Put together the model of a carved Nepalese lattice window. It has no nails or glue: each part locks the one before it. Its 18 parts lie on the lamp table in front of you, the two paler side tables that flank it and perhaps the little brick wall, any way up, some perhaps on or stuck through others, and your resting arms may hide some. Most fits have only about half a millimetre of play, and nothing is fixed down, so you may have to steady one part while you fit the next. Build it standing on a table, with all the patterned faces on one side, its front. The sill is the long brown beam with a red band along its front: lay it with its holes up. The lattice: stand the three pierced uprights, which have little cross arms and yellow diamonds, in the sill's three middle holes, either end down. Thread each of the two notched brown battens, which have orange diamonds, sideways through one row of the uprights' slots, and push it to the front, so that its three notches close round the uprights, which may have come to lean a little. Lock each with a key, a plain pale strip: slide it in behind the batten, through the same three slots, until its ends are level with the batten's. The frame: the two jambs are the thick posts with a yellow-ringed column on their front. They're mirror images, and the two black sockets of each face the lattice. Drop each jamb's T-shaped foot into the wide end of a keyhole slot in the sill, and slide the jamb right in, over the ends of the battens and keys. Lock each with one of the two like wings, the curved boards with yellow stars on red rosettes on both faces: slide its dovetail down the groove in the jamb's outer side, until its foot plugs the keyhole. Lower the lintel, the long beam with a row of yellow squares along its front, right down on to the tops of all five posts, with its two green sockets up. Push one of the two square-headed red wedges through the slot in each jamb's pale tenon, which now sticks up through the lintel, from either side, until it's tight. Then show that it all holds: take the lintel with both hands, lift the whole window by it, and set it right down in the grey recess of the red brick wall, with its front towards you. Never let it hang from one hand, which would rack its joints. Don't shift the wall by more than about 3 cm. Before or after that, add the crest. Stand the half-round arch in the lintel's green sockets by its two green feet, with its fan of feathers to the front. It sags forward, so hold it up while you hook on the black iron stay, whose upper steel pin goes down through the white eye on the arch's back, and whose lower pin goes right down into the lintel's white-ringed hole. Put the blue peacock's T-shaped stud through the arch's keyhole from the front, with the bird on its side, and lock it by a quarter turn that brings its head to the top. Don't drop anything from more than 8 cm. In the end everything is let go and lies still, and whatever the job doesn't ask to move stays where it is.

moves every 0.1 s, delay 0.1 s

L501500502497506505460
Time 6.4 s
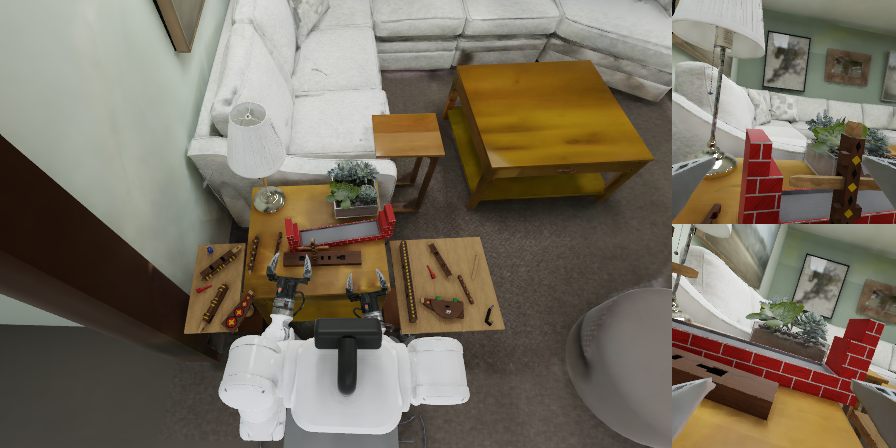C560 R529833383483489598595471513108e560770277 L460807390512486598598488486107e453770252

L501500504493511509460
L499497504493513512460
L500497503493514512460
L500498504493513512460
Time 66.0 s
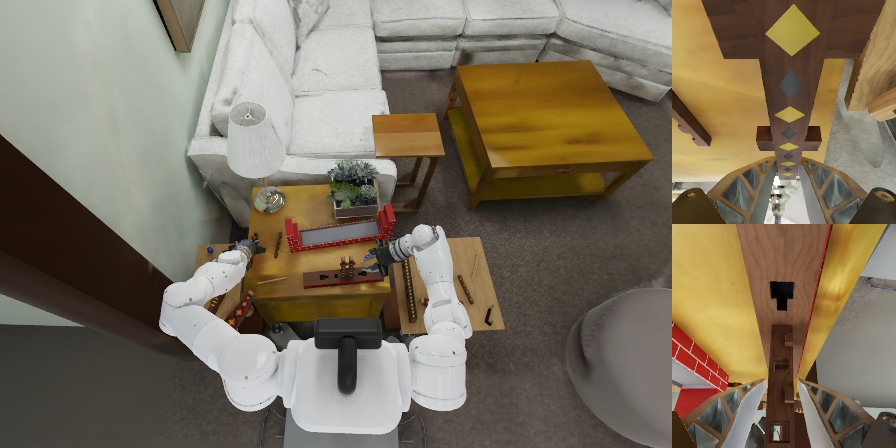C560 R525821384428569494509501400031e582754312 L414834420505571571400501507014e404723313

L499498500
hold
hold
R505499500506495498500 L506497492500494495490
R510498499512489496500 L514494485499488489490
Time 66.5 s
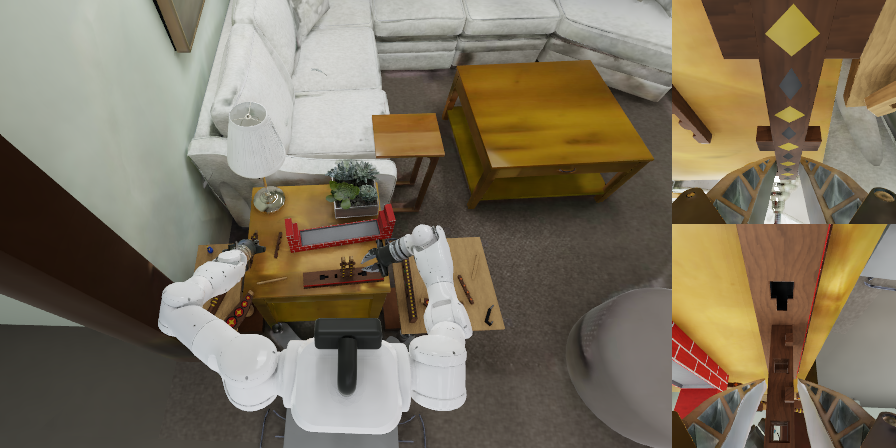C560 R525821384428570494511502401031e582753312 L414833419504571571400501505014e403723312

R513498499514487495500 L521493482499487486490
R514499498514487495500 L521492483500487487490
R514499498514488495500 L520493483500487487490
R514499498514488495500 L521494483500487486490
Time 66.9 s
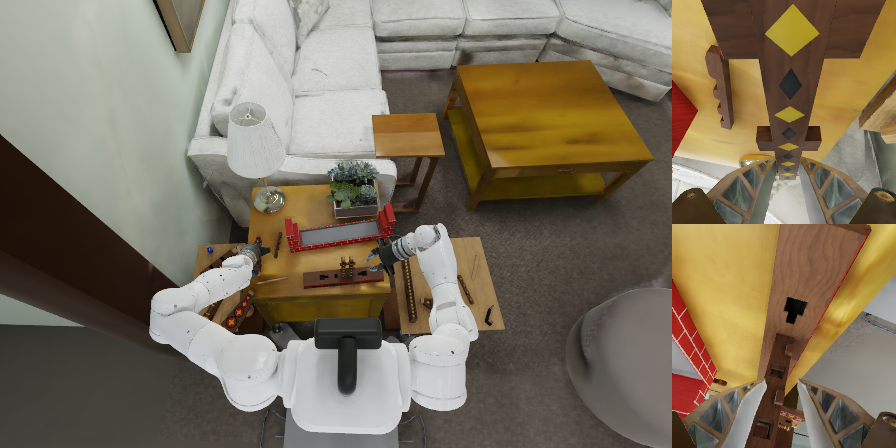C560 R530820383434575496529520406031e586753310 L420830413503571571403519485014e399721308

R514499498514487495500 L519494483499487486490
R514500498513487495500e520491494 L519494483499487487490
R514499498513487495500e522489493 L519494485500487487490
R518498499514488494500 L521495485500487486490
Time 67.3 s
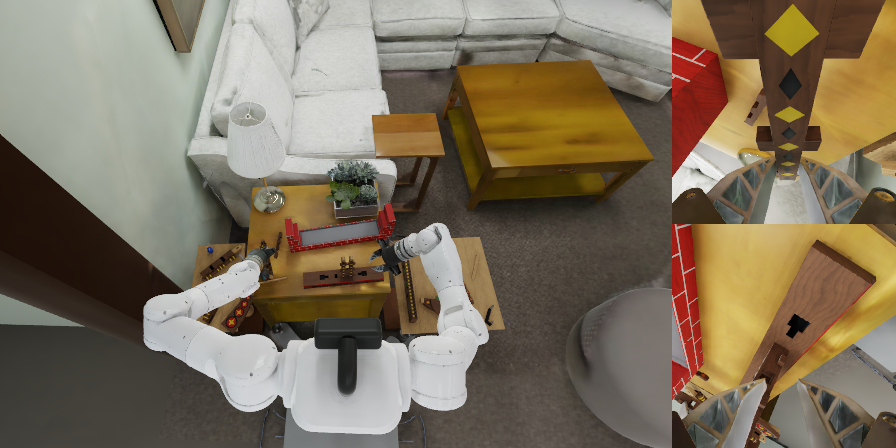C560 R535819383439579499547536419031e591751306 L427828406503571571413537467014e397720304

R517497500515488495500 L519496485499486487490
R514500496514487495500 L519495485499487487490
R514500497513487495500e519490490 L520495486500487487490
R514499497513487495500e519489490 L519496487500487487490
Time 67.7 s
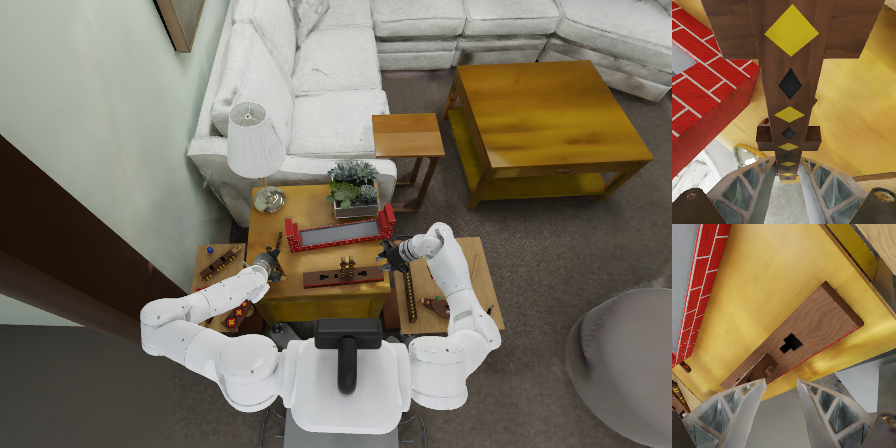C560 R540818383444583506563547439031e598749302 L434826400502571571430552450014e396721301

R518498498514488494500 L521496487500487486490
R515498498514488495500 L520496487500486486490
R514499496513487496500 L520497487500487487490
R513499496513487496500e517488488 L520497488500487487490
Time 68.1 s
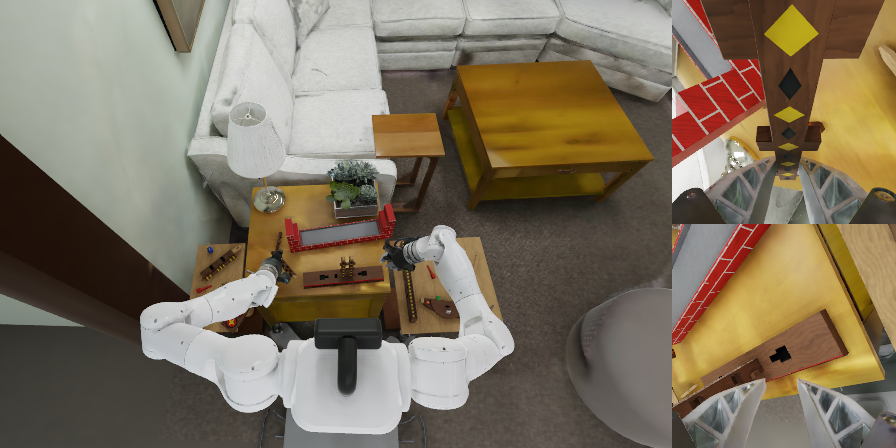C560 R546817383449585514576552462031e604746298 L441824395501571571453563438014e396723299

R513499497514488495500e520484488 L521497489500487486490
R517500496514487494500 L521497490500487487490e502514492
R511500496507493496500 L513499493500493492490e502511493
R508501495506494497500 L512501493500494492490
